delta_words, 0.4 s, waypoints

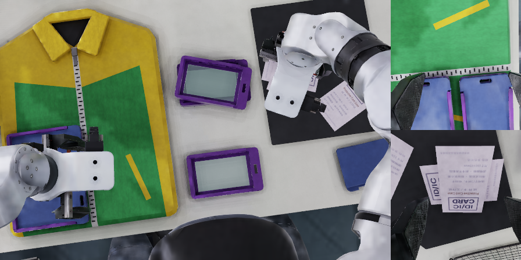R 148 947 247, 4 100 8, -95 1 32, 71. L -151 914 70, 35 94 1, 5 0 -100, 79. Camera 987, 0 99 15, 100 0 0

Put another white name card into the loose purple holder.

R right 1 down 24 near 1 tipaway 0 close 1 L open 1
